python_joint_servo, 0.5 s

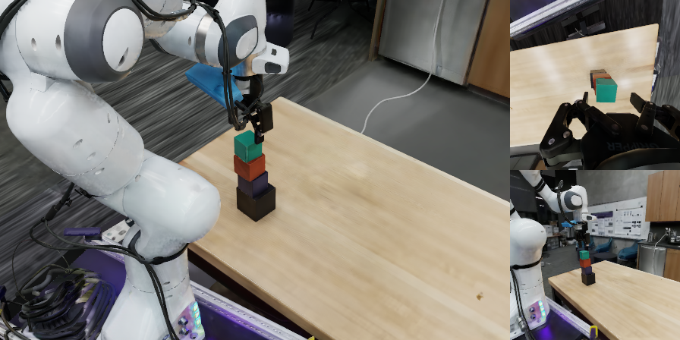R joints -4 -33 9 -160 5 130 22, 350 23 226, 1 0 -100, 37 93 0, 89. Camera -515 -486 969, 67 37 -64, 49 -87 0
arm.servo_j([-0.075, -0.578, 0.150, -2.787, 0.088, 2.264, 0.386])
arm.gripper.move(0.089)

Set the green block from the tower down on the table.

arm.servo_j([-0.082, -0.507, 0.151, -2.824, 0.082, 2.360, 0.371])
